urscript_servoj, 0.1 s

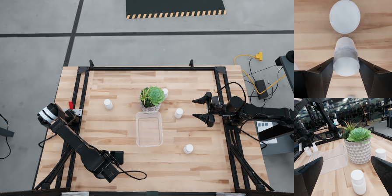R joints -6 9 3 -2 -1 13, 25 -219 171, 10 99 -10, 97 -12 -23, 80. L joints -42 108 80 -71 -5 47, -202 228 85, 20 0 -98, 1 100 1, 37. Camera -317 17 1045, 42 1 -91, 0 -100 -1
servoj([-0.1030, 0.1510, 0.0454, -0.0282, -0.0104, 0.2310]) # right
rq_move(0) # right
servoj([-0.7359, 1.8888, 1.4017, -1.2331, -0.0898, 0.8195]) # left
rq_move(138) # left

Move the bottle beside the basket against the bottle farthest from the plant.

servoj([-0.7389, 1.8917, 1.4021, -1.2235, -0.0887, 0.8186]) # left
rq_move(172) # left
